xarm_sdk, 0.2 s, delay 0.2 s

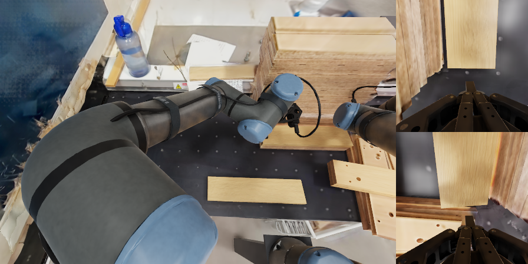R 464 -625 95, 16 -21 -96, 99 3 16, 0. L 458 -218 92, 15 -5 -99, -99 -1 -15, 0. Camera 78 4 742, 48 4 -87, 5 -100 -1
right.set_servo_cartesian([463.6, -624.8, 94.7, 170.5, 12.2, 89.8])
right.set_gripper_position(2)
left.set_servo_cartesian([458.3, -217.7, 92.2, -171.4, -2.9, -89.7])
left.set_gripper_position(0)

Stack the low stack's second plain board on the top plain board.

right.set_servo_cartesian([463.1, -625.2, 81.6, 170.5, 12.3, 89.8])
right.set_gripper_position(0)
left.set_servo_cartesian([458.5, -219.1, 79.8, -171.3, -3.0, -89.7])
